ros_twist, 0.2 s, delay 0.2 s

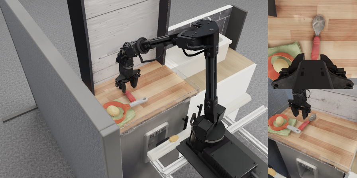R 296 87 65, 1 1 -100, 1 -100 -1, 36. Camera -285 444 701, 61 -40 -69, -55 -84 0

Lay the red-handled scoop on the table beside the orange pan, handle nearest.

twist: {linear: {x: 0.002, y: 0.005, z: -0.003}, angular: {x: 0.00, y: 0.00, z: 0.00}}
gripper: {position: 0.036}
